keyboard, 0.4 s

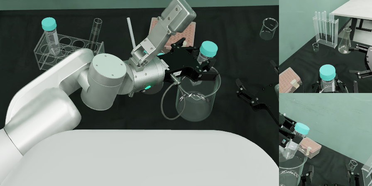R 240 691 518, -34 9 94, 88 -33 35, 71. L 128 659 542, 76 38 53, 57 -1 -82, 27. Camera 839, 0 82 57, 100 0 0

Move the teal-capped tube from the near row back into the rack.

L> d1 f38 x10
